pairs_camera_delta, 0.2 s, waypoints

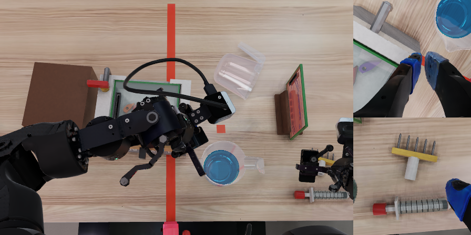R 309 93 825, 4 -5 100, 100 9 -4, 81. L 33 33 756, 31 13 94, 44 86 -26, 5. Camera 896, 0 -29 -96

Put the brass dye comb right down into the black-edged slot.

R: position x=+5 y=+0 z=+6 rotation rx=-1.1 ry=+0.1 rz=+2.5 grip=+1 | L: position x=+0 y=+0 z=+0 rotation rx=+0.0 ry=+0.1 rz=+0.0 grip=-1
